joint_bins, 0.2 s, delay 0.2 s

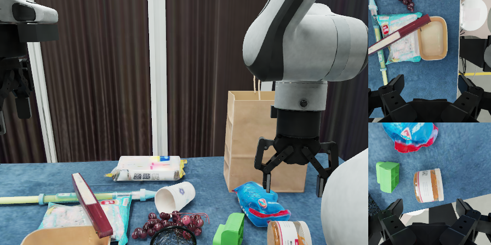R joints 17 -17 -18 -157 -4 130 -29, 335 -248 151, -19 3 -98, -23 -97 1, 85. L joints 0 -39 0 -154 -1 112 44, 325 244 296, -3 -1 -100, -100 -1 3, 85. Camera -186 -27 462, 95 -3 -32, -3 -100 0

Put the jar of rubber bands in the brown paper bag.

130 132 127 128 128 131 118 255 128 128 128 128 128 128 128 255
